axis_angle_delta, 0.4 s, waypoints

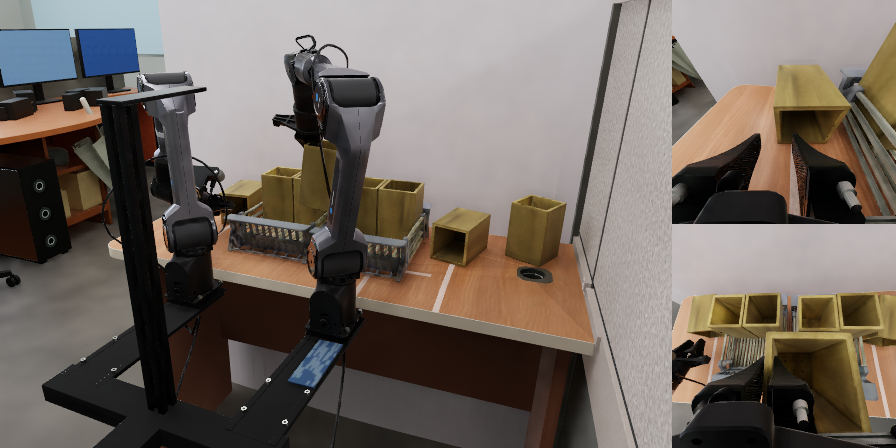R 261 4 251, 47 11 -87, 2 -99 -11, 7. L 312 317 60, 87 10 -48, 11 -99 0, 38. Camera -770 -462 515, 87 35 -36, 37 -93 0

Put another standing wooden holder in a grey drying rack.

right position: 2.7 8.3 -2.7; rotation: -0.83 -0.52 -0.22 5.6; gripper: 0.0
left gripper: 3.8
